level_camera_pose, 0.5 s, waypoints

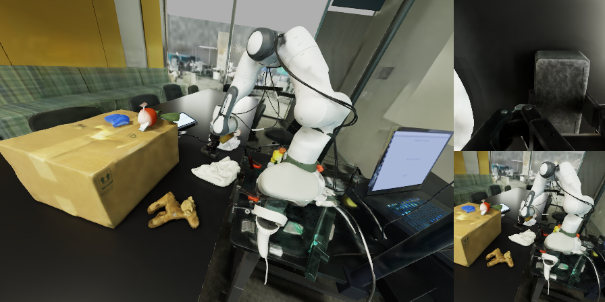R -24 550 865, -10 99 6, -51 0 -86, 51. Camera 576, 8 52 85, 99 -15 0
R494637466490599506449500414051

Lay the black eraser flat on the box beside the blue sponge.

R492628465490599506449500414010
